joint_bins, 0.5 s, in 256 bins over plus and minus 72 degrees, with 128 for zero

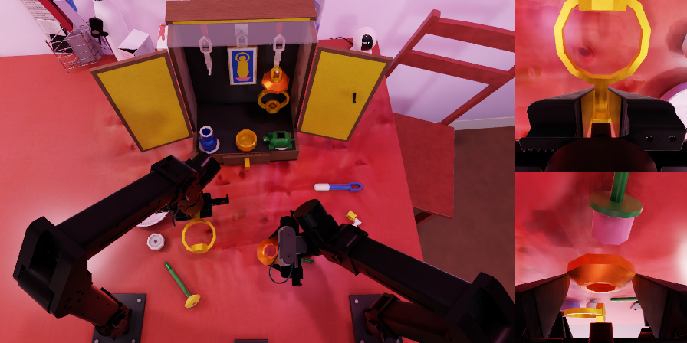R joints 40 77 31 -15 -28 -40, 158 -60 46, 1 64 -77, -100 2 0, 66. L joints -35 98 67 -58 0 -43, 248 133 58, 1 -2 -100, -14 99 -2, 14. Camera -5 -4 861, 43 -2 -90, 0 -100 2

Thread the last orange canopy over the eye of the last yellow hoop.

126 116 139 103 122 124 72 122 114 121 143 126 130 0
